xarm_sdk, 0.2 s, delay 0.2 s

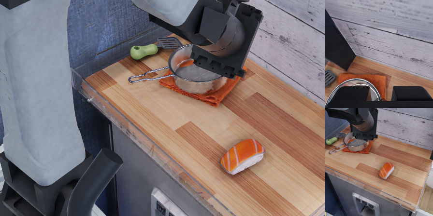R 361 79 33, 67 27 -69, 35 -94 -2, 5. Camera -107 -329 571, 45 54 -71, 77 -64 0
arm.set_servo_cartesian([361.3, 78.7, 32.6, -177.9, -46.2, 19.1])
arm.set_gripper_position(61)

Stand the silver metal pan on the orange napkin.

arm.set_servo_cartesian([377.4, 83.0, 29.5, -179.6, -48.9, 24.7])
arm.set_gripper_position(0)
